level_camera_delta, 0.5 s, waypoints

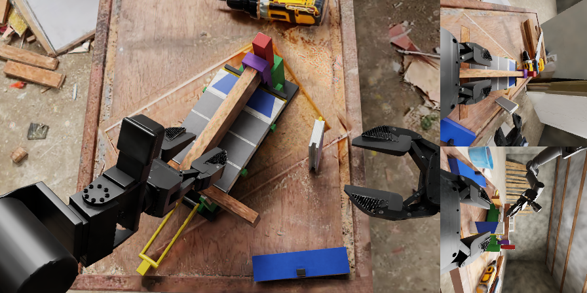R 76 755 226, -97 -8 23, 24 -2 97, 65. L -150 724 260, 40 67 63, 84 0 -54, 40. Camera 849, -16 93 33, 99 17 0

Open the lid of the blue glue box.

R468515356493466443501 L500500500500500500501
